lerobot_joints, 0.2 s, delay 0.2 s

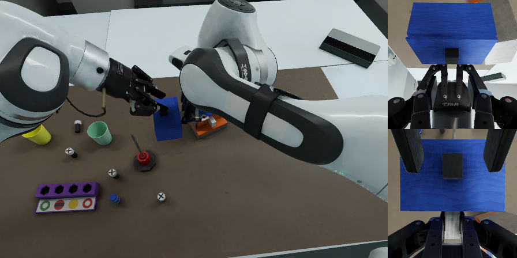R joints 60 7 -30 -98 21 112 -69, 505 -11 273, -2 32 -95, 100 8 0, 19. L joints -35 -8 6 -110 -40 119 -104, 502 44 362, 5 -67 -74, 100 8 0, 44. Camera 145 -5 810, 51 -5 -86, -10 -99 0
{"right_j1.pos": 59.6, "right_j2.pos": 7.2, "right_j3.pos": -30.1, "right_j4.pos": -97.7, "right_j5.pos": 20.7, "right_j6.pos": 112.0, "right_j7.pos": -69.4, "right_grip.pos": 22, "left_j1.pos": -35.4, "left_j2.pos": -7.5, "left_j3.pos": 6.0, "left_j4.pos": -109.7, "left_j5.pos": -40.5, "left_j6.pos": 119.4, "left_j7.pos": -104.0, "left_grip.pos": 50}

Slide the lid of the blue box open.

{"right_j1.pos": 59.6, "right_j2.pos": 7.2, "right_j3.pos": -30.1, "right_j4.pos": -97.7, "right_j5.pos": 20.7, "right_j6.pos": 112.0, "right_j7.pos": -69.4, "right_grip.pos": 0, "left_j1.pos": -35.5, "left_j2.pos": -6.7, "left_j3.pos": 5.3, "left_j4.pos": -112.0, "left_j5.pos": -39.2, "left_j6.pos": 121.7, "left_j7.pos": -102.7, "left_grip.pos": 49}
